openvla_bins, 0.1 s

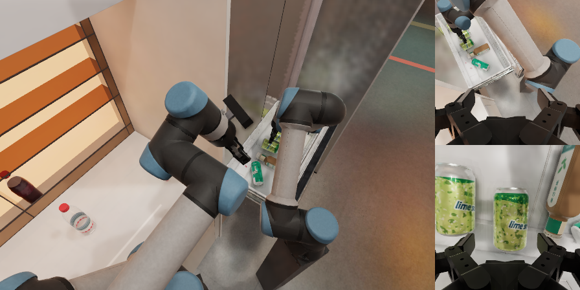R 338 -47 1533, -10 61 78, -39 70 -60, 85. L 62 9 718, 45 34 83, 46 70 -54, 85. Camera 1313, 0 -61 -79

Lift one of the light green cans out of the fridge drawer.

127 131 131 129 131 128 254 128 128 128 128 128 128 254
